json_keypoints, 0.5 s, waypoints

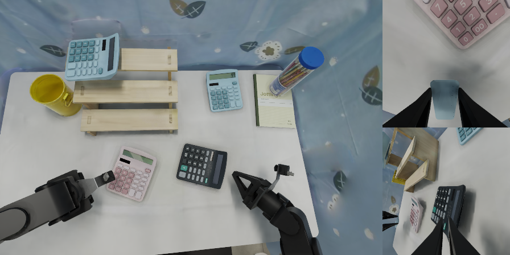R 300 -207 92, 70 54 -46, 1 -66 -75, 7. L 302 232 69, 12 13 -98, -92 -35 -16, 37. Camera 296 -26 663, 26 -10 -96, -9 -99 8
{"right": {"points": [216.0, -272.4, 147.3, 299.7, -198.0, 102.1, 300.1, -216.0, 81.4]}, "left": {"points": [287.5, 216.1, 187.1, 275.5, 221.7, 64.5, 327.7, 241.6, 73.4]}}

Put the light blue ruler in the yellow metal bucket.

{"right": {"points": [214.1, -260.5, 137.6, 294.5, -180.3, 89.3, 283.7, -216.1, 45.8]}, "left": {"points": [341.2, 224.5, 236.6, 365.7, 209.3, 117.3, 401.3, 243.5, 131.4]}}
